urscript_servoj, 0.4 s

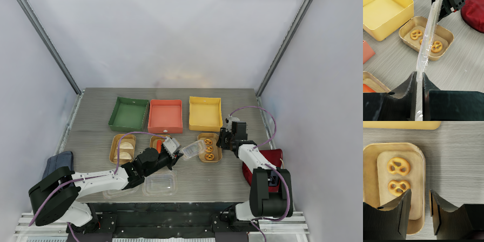R joints -1 87 46 -10 -9 5, 357 -280 66, 63 15 -76, 2 -98 -18, 26. L joints -57 89 42 33 -2 -2, 260 -68 156, 57 -78 -24, -80 -60 3, 7. Camera -92 -46 940, 55 -3 -83, -1 -100 3
servoj([-0.0259, 1.5146, 0.8073, -0.1762, -0.1639, 0.0804]) # right
rq_move(183) # right
servoj([-0.9892, 1.5591, 0.7272, 0.5793, -0.0406, -0.0276]) # left
rq_move(236) # left

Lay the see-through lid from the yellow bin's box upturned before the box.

servoj([-0.0273, 1.4245, 0.9951, -0.4215, -0.1609, 0.1002]) # right
rq_move(181) # right
servoj([-0.8892, 1.5822, 0.7194, 0.6270, 0.0943, -0.9339]) # left
rq_move(255) # left
